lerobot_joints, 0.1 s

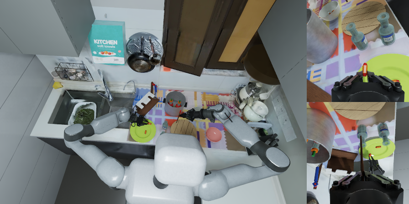R joints 59 20 -100 103 -111 18 44, 471 -130 277, 20 74 -64, -97 26 0, 7. L joints -19 -32 76 -98 -25 3 34, 475 110 84, 18 -63 -75, -93 15 -35, 12. Camera -89 42 1349, 52 3 -85, 9 -100 2
{"right_j1.pos": 59.4, "right_j2.pos": 20.4, "right_j3.pos": -99.9, "right_j4.pos": 103.3, "right_j5.pos": -110.9, "right_j6.pos": 17.7, "right_j7.pos": 44.3, "right_grip.pos": 8, "left_j1.pos": -18.8, "left_j2.pos": -32.3, "left_j3.pos": 76.0, "left_j4.pos": -97.6, "left_j5.pos": -25.2, "left_j6.pos": 2.6, "left_j7.pos": 34.5, "left_grip.pos": 14}

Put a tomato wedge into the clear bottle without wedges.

{"right_j1.pos": 59.4, "right_j2.pos": 20.4, "right_j3.pos": -99.9, "right_j4.pos": 103.3, "right_j5.pos": -110.9, "right_j6.pos": 17.7, "right_j7.pos": 44.3, "right_grip.pos": 0, "left_j1.pos": -18.0, "left_j2.pos": -32.5, "left_j3.pos": 75.4, "left_j4.pos": -101.6, "left_j5.pos": -21.5, "left_j6.pos": 1.7, "left_j7.pos": 28.2, "left_grip.pos": 0}
